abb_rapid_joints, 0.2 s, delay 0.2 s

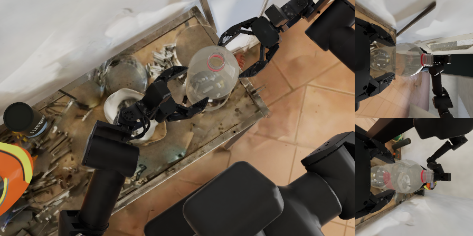R joints -6 -63 9 -96 -39 -1 82, 375 -240 196, -3 91 -42, 100 3 0, 90. L joints -32 23 -43 -120 20 49 -44, 372 -150 196, 2 -90 -43, -100 -2 0, 91. Camera 150 61 1350, 15 -9 -98, -54 -84 0
T_ROB_R: MoveAbsJ [-6.3,-63.1,8.9,-96.4,-38.8,-1.1,81.6], vmax, fine, tool0;
T_ROB_R: g_MoveTo 89.7;
T_ROB_L: MoveAbsJ [-31.6,23.1,-42.6,-120.0,19.6,49.0,-44.2], vmax, fine, tool0;
T_ROB_L: g_MoveTo 90.8;

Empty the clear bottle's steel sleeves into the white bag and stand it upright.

T_ROB_R: MoveAbsJ [-2.2,-67.8,2.3,-103.8,-42.7,-0.3,78.1], vmax, fine, tool0;
T_ROB_R: g_MoveTo 81.7;
T_ROB_L: MoveAbsJ [-34.7,22.0,-41.2,-126.4,19.7,55.3,-42.7], vmax, fine, tool0;
T_ROB_L: g_MoveTo 80.4;
